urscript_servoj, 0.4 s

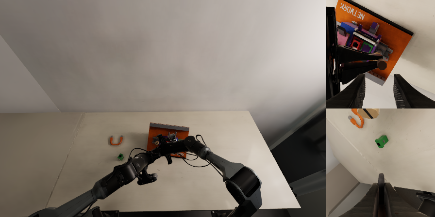R joints 36 103 -69 72 42 29, 300 62 188, 10 82 -56, -66 -36 -66, 9. L joints -51 71 -56 23 46 105, 247 89 243, 61 -26 -75, -10 91 -39, 34. Camera -52 34 926, 67 -2 -74, -1 -100 2
servoj([0.6236, 1.8025, -1.2029, 1.2488, 0.7392, 0.5070]) # right
rq_move(233) # right
servoj([-0.8890, 1.2335, -0.9803, 0.3981, 0.7994, 1.8257]) # left
rq_move(167) # left

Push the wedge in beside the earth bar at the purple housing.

servoj([0.6233, 1.8024, -1.2075, 1.2489, 0.7406, 0.5052]) # right
rq_move(255) # right
servoj([-0.8223, 1.2190, -0.8791, 0.3451, 0.6264, 1.9172]) # left
rq_move(187) # left
